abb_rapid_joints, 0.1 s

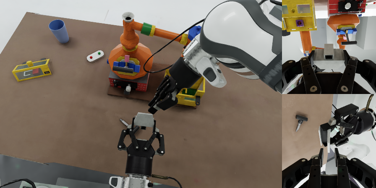R joints 58 0 -29 -108 43 94 115, 356 5 268, -49 49 -72, -85 -8 53, 27. L joints -67 -6 -18 -148 92 96 40, 328 25 201, 100 8 -4, -7 100 5, 65. Camera 140 4 763, 45 8 -89, 19 -98 1
T_ROB_R: MoveAbsJ [58.0,0.4,-28.9,-108.4,43.0,93.7,115.2], vmax, fine, tool0;
T_ROB_R: g_MoveTo 27.2;
T_ROB_L: MoveAbsJ [-66.6,-5.6,-17.6,-147.5,92.3,96.0,39.9], vmax, fine, tool0;
T_ROB_L: g_MoveTo 64.8;

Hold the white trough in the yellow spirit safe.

T_ROB_R: MoveAbsJ [58.4,1.0,-28.2,-109.5,44.2,94.9,114.6], vmax, fine, tool0;
T_ROB_R: g_MoveTo 27.1;
T_ROB_L: MoveAbsJ [-66.7,-5.8,-17.6,-147.7,92.3,95.9,40.1], vmax, fine, tool0;
T_ROB_L: g_MoveTo 24.8;
